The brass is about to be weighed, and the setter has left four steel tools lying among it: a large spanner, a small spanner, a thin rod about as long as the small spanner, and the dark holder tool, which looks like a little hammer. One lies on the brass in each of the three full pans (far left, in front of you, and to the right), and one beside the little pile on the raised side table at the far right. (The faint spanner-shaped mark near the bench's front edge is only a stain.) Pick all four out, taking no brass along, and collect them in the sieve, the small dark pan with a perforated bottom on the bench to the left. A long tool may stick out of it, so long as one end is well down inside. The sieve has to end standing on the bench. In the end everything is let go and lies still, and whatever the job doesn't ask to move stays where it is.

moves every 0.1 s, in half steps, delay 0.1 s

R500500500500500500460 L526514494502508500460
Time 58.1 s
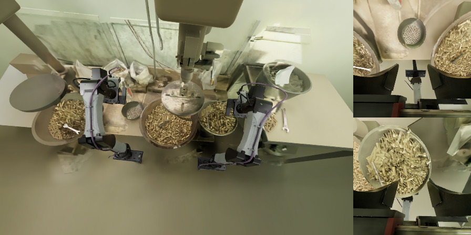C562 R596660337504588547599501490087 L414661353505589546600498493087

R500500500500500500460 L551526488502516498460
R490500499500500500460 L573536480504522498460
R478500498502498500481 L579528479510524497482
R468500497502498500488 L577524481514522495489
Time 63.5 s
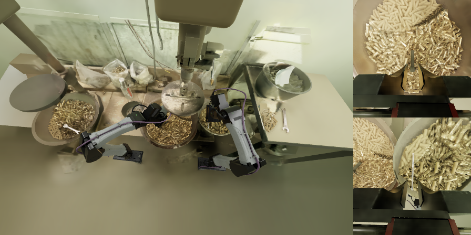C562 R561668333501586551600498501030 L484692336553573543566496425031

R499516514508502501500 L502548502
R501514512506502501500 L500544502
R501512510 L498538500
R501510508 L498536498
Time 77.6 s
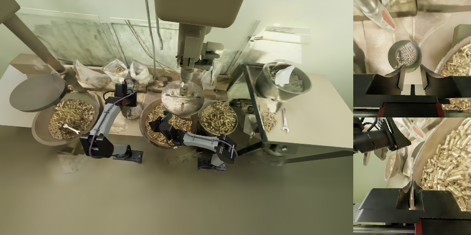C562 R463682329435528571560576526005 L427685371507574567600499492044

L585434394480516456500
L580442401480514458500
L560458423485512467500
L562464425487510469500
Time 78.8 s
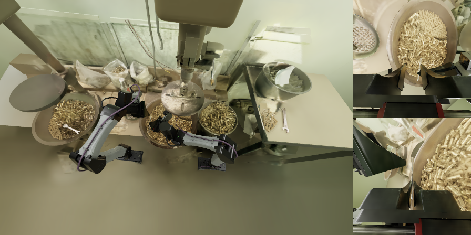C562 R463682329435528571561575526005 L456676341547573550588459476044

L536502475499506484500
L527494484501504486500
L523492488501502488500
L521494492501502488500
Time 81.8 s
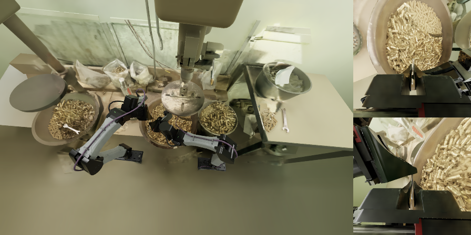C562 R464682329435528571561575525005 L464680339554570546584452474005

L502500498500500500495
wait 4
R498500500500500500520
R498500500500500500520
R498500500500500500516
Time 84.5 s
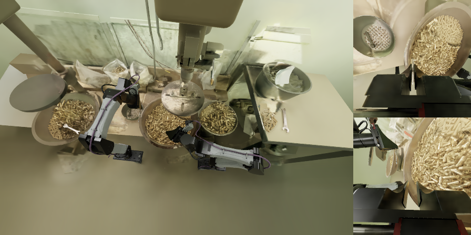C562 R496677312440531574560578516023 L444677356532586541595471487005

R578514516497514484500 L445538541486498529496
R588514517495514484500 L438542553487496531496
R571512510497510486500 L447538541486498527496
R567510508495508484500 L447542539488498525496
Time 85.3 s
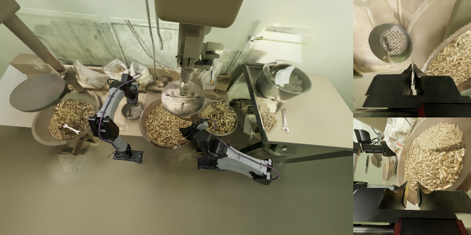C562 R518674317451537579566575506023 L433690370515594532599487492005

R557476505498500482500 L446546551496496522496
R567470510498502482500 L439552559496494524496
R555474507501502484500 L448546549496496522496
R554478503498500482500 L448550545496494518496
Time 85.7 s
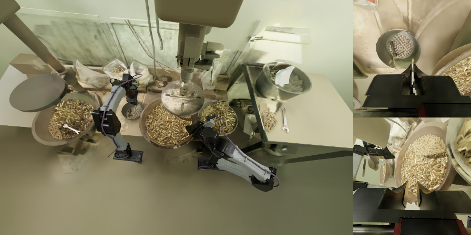C562 R527670320456539581570572503023 L427698377507595529600494495005

R559478505498500480500 L443552543499490514496
R571468510498504480500 L436564548499488514496
R553476506499500484500 L447556537497490512496
R552476500496498480500 L463572519495496510496
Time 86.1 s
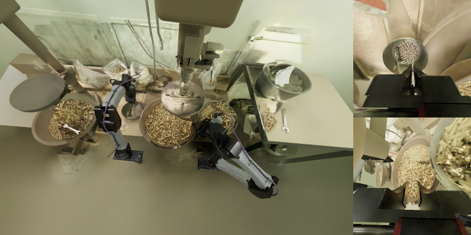C562 R538666323464542583574567498023 L420705384503595531600497501005

R558476501496500478500 L478584504493498511496
R567466504498502478500 L482592498493500509496
R565472507498502478500 L482588500493500509496
R554484503494498476500 L482578505495500508496
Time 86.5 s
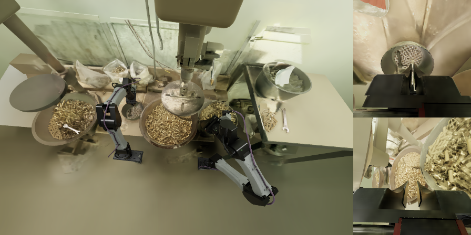C562 R549660324471543586578563494023 L419715384502595530600497502005

R545492504492496479500 L482568505497500508496
R530494503492494481500 L482558502495500508496
R522496502493494485500 L484550497495500508496
R518496500493494487500 L484544497493500509496
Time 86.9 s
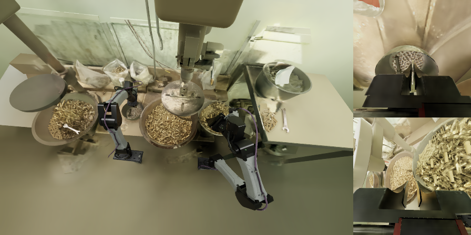C562 R557657326478547586582556490023 L419722386502595532600497502005

R518494502495496488500 L483542493491500509496
R516494503497496490500 L483540491491500509496
R514494503497496490500 L483540489491500509496
R512492505497498492500 L483540487489500509496
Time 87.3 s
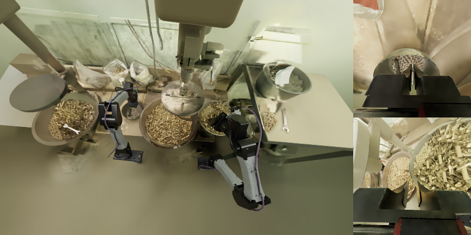C562 R560656326481549585584552489023 L419724387502594533600497502005

R512490505497498492500 L483540487489500509496
R510492505497498492500 L483538487489500509496
R506496503498498494500 L483534485489500509496
R502498504498496496500 L483530485489500509496
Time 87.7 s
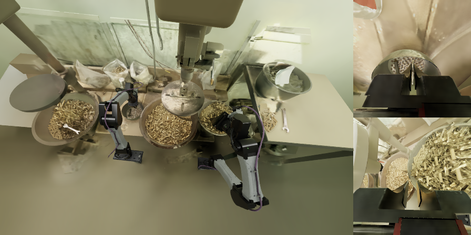C562 R563656326483550585585550488023 L419726387502594533600497502005

R500498504 L485530485489500509496
R500498504 L483530485489500509496
R498498504 L483528483487500509496
R498498504 L485524485489500507496
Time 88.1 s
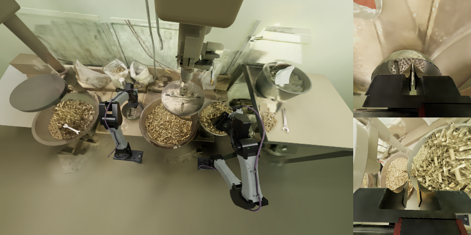C562 R563656326483550585586550488023 L418727387501595533600498502005

R500496504 L489514487492498505496
R500496502 L493504491494498502496
L497500490
L501500492
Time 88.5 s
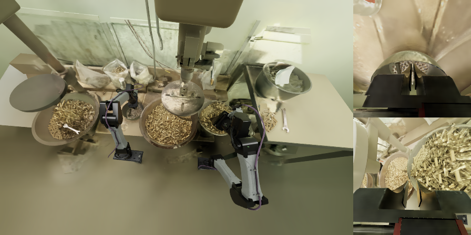C562 R563655327482551584586549489023 L416729386498595530600501502005

L501500494
L502500496
hold
hold
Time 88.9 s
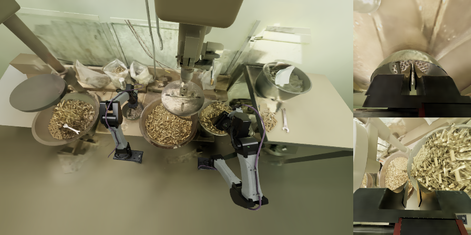C562 R563655327482551584586549489023 L416730385498596529600501502005

hold
L502498504
L502498504
L502496504
L502496504
L502496504
L502496504
L502496504
L500496504
L502496504
L500496504
L502498504
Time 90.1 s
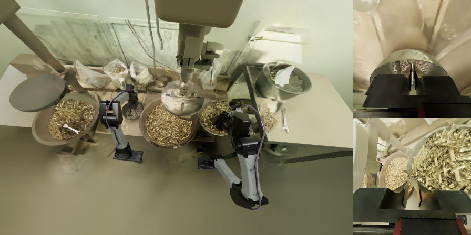C562 R563655327482551584586549489023 L416730385498596528600501502005

hold
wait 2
R500500500500500500525 L500500500500500500520
R500500500500500500525 L500500500500500500520
R500500500500500500515 L500500500502500500516
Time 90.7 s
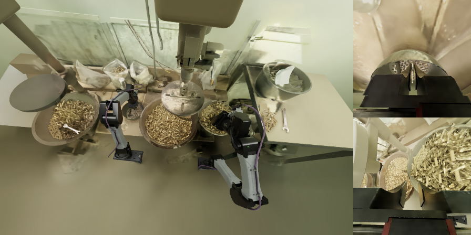C562 R563655327482551584586549489040 L416730385498596529600501502016

hold
hold
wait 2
R522494504499504494500 L501474494500502502500
R545488508499508490500 L503450490
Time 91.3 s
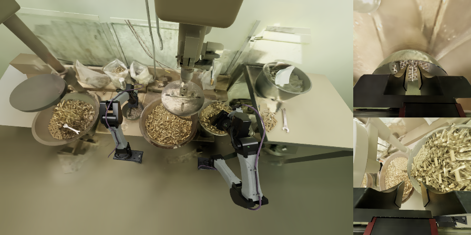C562 R563655327482551584586549488048 L416730385498596529600501502024

R561484511497510486500 L506428471501504508500
R561490511495506484500 L506406457505504514500
R551498508493500485500 L506398449507504517500
R551502506491498485500 L496410434510502519500
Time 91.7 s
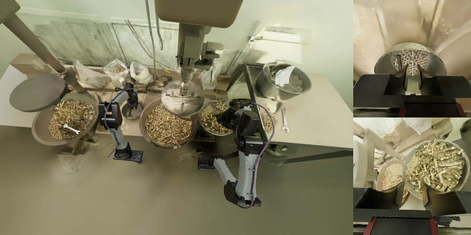C562 R574651329494551586587544480048 L417722382496596529600504501024

R551500506493496487500 L485434415505498518500
R553498506493496487500 L474450402502496520500
R534502503493494491500 L478462428501496516500
R532500503493492491500 L469458440509490511500
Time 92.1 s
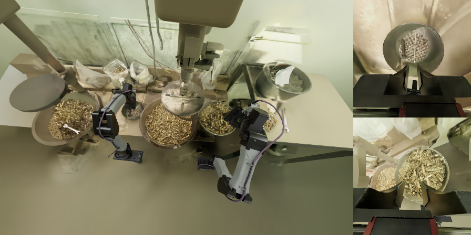C562 R584649330503553585589538474048 L416712371489594533599511502024

R538500503495494490500 L457456443513486507500
R552496504495498488500 L446452434516482505500
R536500503495496490500 L452456452516482503500
R539500505495494490500 L450458454518480500500
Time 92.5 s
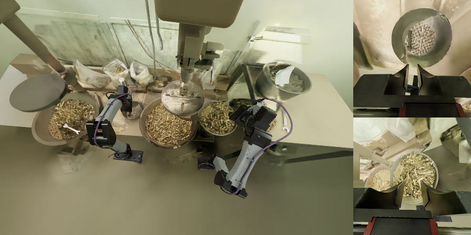C562 R593647331508554584590533471048 L411705363486591538599512509024

R549498504495494490500 L446464452518478498500
R558496503495498490500 L444466451518478496500
R563498505495496490500 L442458453524476494500
R560500503495494490500 L444458453525478492500
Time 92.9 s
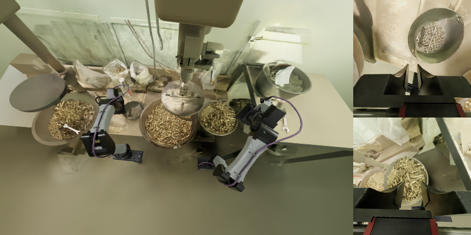C562 R602646332513555583590528467048 L401699356480588544597511523024

R556500501495494492500 L450468456523482492500
R556498501497494492500 L448470456524482494500
R556496501499492492500 L448472458524484496500
R556500501497492492500 L451474464524486498500
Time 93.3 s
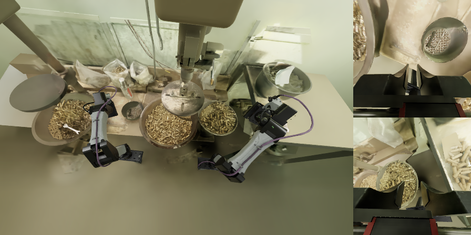C562 R614645332518555581591523465048 L391694348475583549592504540024

R560502501497492492500 L447472466526484500500
R562504503497492492500 L445470469528484502500
R556504501499494494500 L446472474528486504500
R560504501499494494500 L442468477531486507500
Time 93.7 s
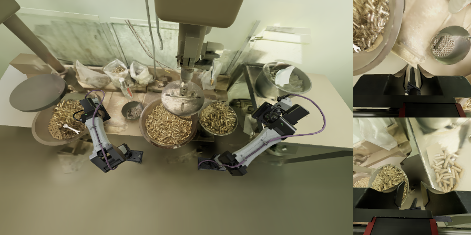C562 R626644332522555581591518463048 L381692339469580552584498554024

R564504501499494494500 L438466479533486507500
R560500501499494494500 L442468483531488509500
R562506501499492494500 L438468483531488509500
R566508500501492494500 L434468483531486511500
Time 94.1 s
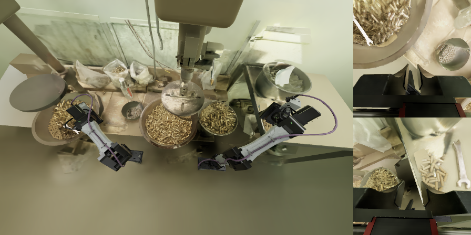C562 R638643331525554580591514462048 L371690332461575554574490566024

R560508499501492494500 L434468483529486512500
R564510501501494494500 L430470484529486512500
R566506502501492492500 L427474486531486511500
R566504502503494492500 L422480484529486510500
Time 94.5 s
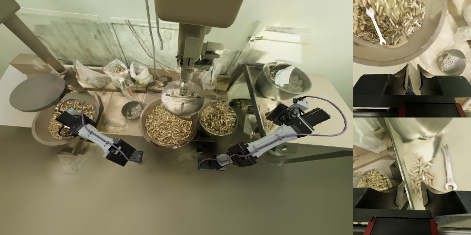C562 R648644330527554580591511461048 L362687326453568556564483575024

R568506502503494492500 L417490489527486506500
R564508503503494492500 L413494491524486504500
R569504504503492490500 L407496490524484504500
R553504506503492492500 L428484498521490510500
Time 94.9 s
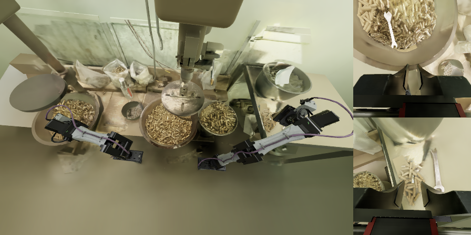C562 R658645329529553579592508461048 L350690320448566555553475581024

R550506504505492492500 L424482504517490511500
R550508504505494494500 L417486511513490511500
R558506503505494492500 L400496508511486507500
R549506506503494494500 L418486507509488509500
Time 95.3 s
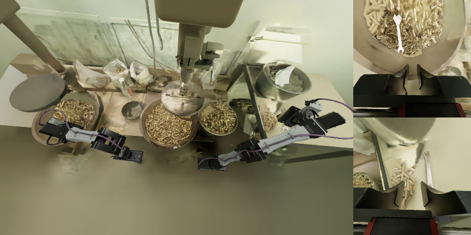C562 R666645328531552580592505461048 L341694319447566554545469583024

R543508504503494494500 L422480509501488514500
R539508505503494494500 L425476512495490516500
R540506503505494494500 L421480515491490517500
R540508503505494494500 L429488518491492515500
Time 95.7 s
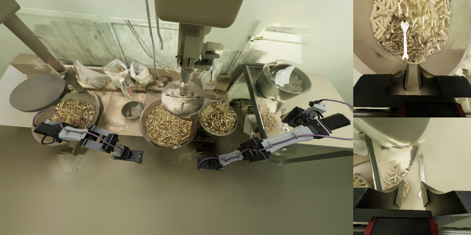C562 R672645328532550580592503461048 L333697320446568550539468586024

R531510505504494496500 L447484515495494514500
R527510506504494496500 L451476514495496516500
R525506508504494496500 L453470514493496517500
R527506506504496496500 L453470518493498517500
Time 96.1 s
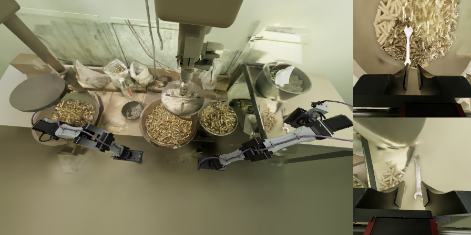C562 R675646328533549580592502461048 L328698321445570545537472589024

R529508506504496496500 L457474518493498515500
R526510504504496498500 L463480515493498513500
R526510504504496498500 L465480515491498513500
R526510504504494498500 L467480515493498513500
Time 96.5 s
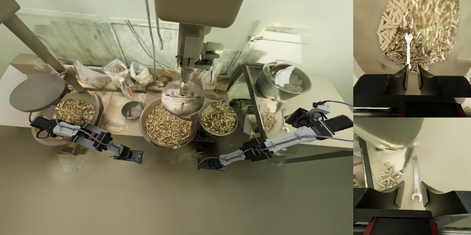C562 R678646328534548581592501461048 L324697323443570542537477590024

R521510506502494498500 L473482510495498510500
R517508507502494498500 L478484506497498508500
R511510507 L482484505499498508500
R508512505 L485484507499500508500
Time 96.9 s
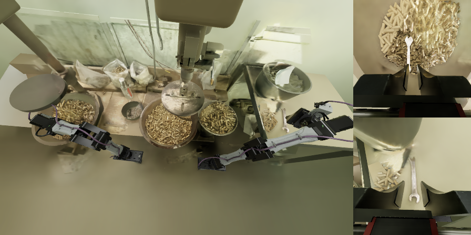C562 R679645327535548581592499461048 L322696323441570540537479591024

R508514505 L487486507501500508500
R508514505 L487484509501500508500
R508512505 L487486507501500508500
R506510503 L487486507501500506500
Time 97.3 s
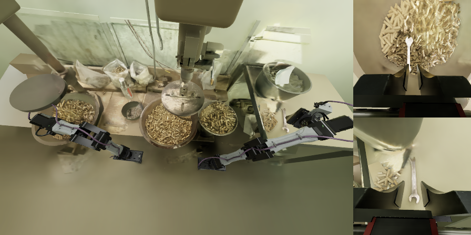C562 R680646328533547581593499462048 L322696324441570540537480591024

R504504502 L488492503
L492494503
L496498502
hold
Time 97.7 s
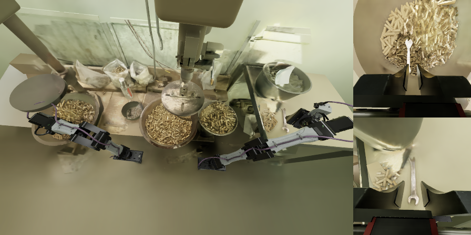C562 R680647328533547582593500463048 L321695324440569539537481591024

hold
hold
hold
hold
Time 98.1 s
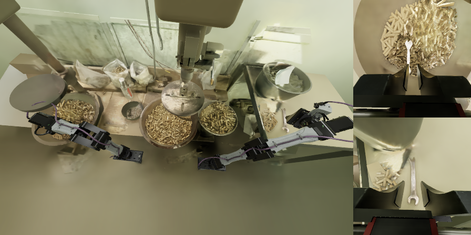C562 R681647328533547582593500463048 L320694324439569540537481591024

hold
R502520498502500500500 L488524497498502500518
R502534496 L475540494498504500518
R499534494502500498500 L475546492496504498511
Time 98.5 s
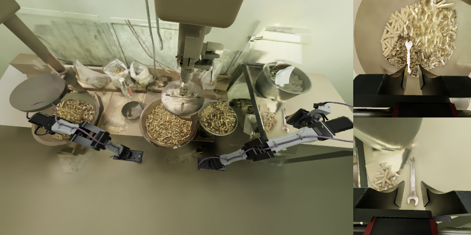C562 R681650328531548582593502463048 L319695325439568540537481591036

R496502496503500490500 L481550494496504498500
R490482501505500486500 L487542493
R488488503503500488500 L489540493
R488492505503500492500 L493542491
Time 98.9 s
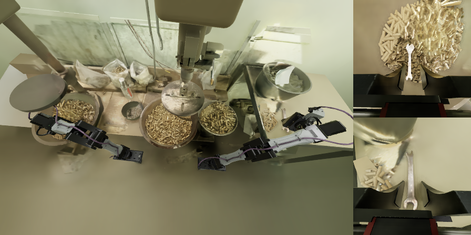C562 R683656328532547582593502463048 L315700326439569540538481591042

R488494505 L497540490
R490498505 L499536490
R490502503 L501534490
R492506503 L501536492
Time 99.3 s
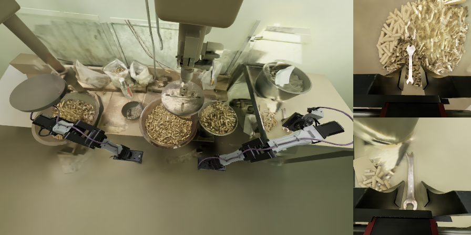C562 R683656329532545583593499464048 L314704326439568540538481591042

R492510503 L501540492
R490512503 L503536492
R490512501496504502500 L505530490496502496500
R490512499494504502500 L507524489
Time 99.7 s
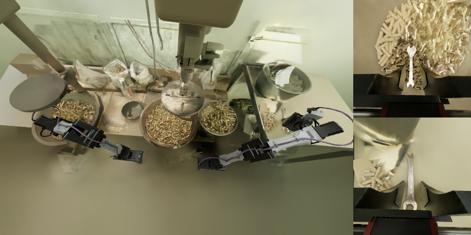C562 R683656329533543584594498465048 L313706326438568540538481591042

R490512499494504504500 L507522489
R490512499494504504500 L509522489
R490512499494504504500 L509522489496502496500
R490512499494504504500 L509520489
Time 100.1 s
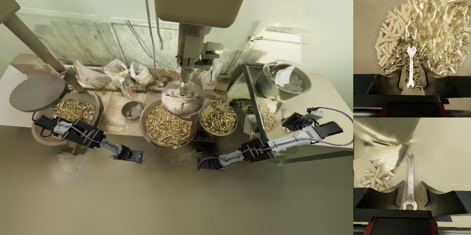C562 R683656329533542584594498465048 L313707326439568540538482591042

R490510499494504504500 L503512492
R490510501495502506500 L503510492
R490512499497502506500 L503510494
R492512499497500508500 L506508496
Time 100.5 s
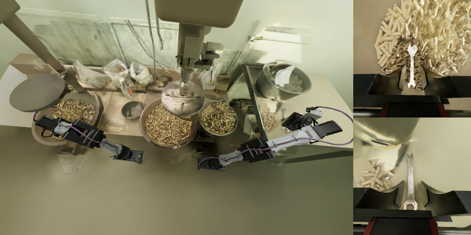C562 R683656329535543583593496463048 L313708326439568540539483590042

R490510501499500508500 L506508496
R492510499499500508500 L506508496
R492510501499500506500 L506508498
R492510501499500506460 L506508498500500496460
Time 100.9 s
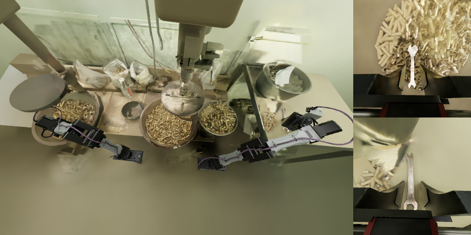C562 R683656329535543583593496463048 L313708326438568540539483590042

R492510501499500506460 L506508498500500496460
R502510496498500504467 L506508499500500496473
R506508496500500502467 L506508498500500496473
R504508496500500502467 L506508498500500496473
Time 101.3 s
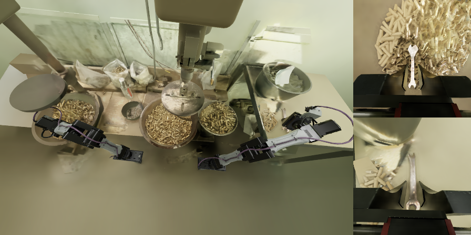C562 R682656330534544583593498463034 L313708325439568540539482590028

R510478495 L502478500
R514448495 L498450502
R514428497 L506428498
R512410497501500494490 L508408495
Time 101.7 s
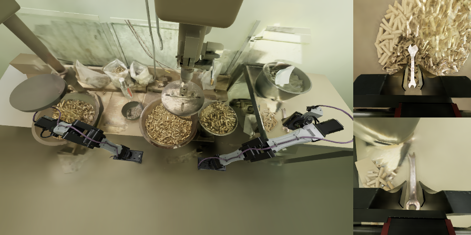C562 R682656329532548582593502463034 L315708325441571539538482591028

R506418499505498488490 L500412500503500508490
R504430500509496483490 L492416505503502514490
R502452502509496483490 L485418509506502520490
R510456503510496481490 L479416512506502524490
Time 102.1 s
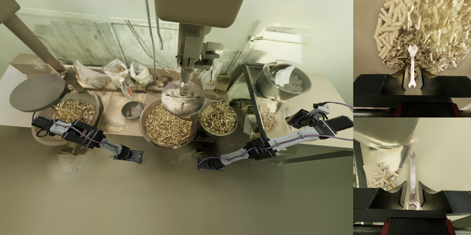C562 R681651329530552580592506461034 L318707323447577537536481591028

R516450505510496477490 L475414512508502525490
R519448506512496477490 L475414512508502523490
R517448509512494477490 L477420512508502523490
R515450509510494477490 L483438509505502518490
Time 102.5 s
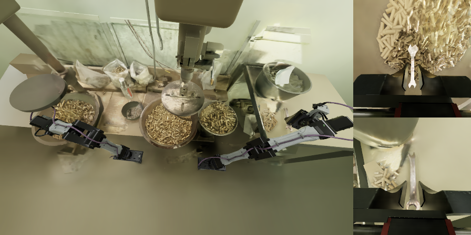C562 R681651328530553580592506461034 L317702323444574538537482591028

R515456509510494479490 L493470507503500510490
R515470507509496483490 L495496506
R512484505505498490490 L499508506
R508492501503500494490 L498508504
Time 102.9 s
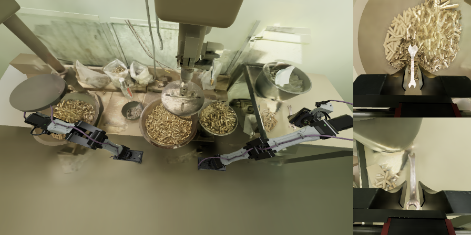C562 R682646330532547582593500463034 L315696324440570539539483591028

L496508502
L496508502
R496504498 L496508502
R494500499 L496508502
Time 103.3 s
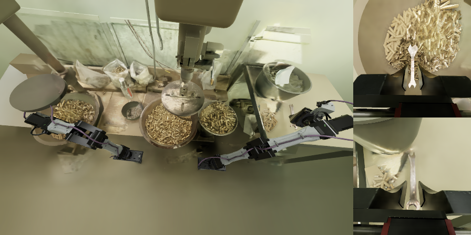C562 R684645330533545583593499464034 L315696324440570539539483591028

R494496499 L498508500
R494494499 L500510500
R494492499 L502510500
R494492499 L502510500
